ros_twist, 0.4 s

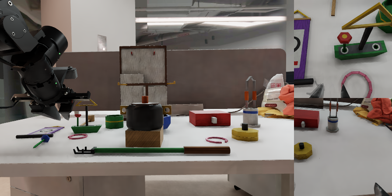R 239 -324 123, 96 -13 -25, -12 -99 7, 87. L 439 220 58, 75 4 -66, 5 -100 0, 20. Camera -32 -14 118, 100 3 -3, 3 -100 -2

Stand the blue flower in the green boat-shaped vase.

right_twist: {linear: {x: 0.000, y: 0.000, z: 0.000}, angular: {x: 0.00, y: 0.00, z: 0.00}}
right_gripper: {position: 0.087}
left_twist: {linear: {x: -0.045, y: 0.021, z: 0.001}, angular: {x: -0.03, y: 0.71, z: -0.01}}
left_gripper: {position: 0.025}
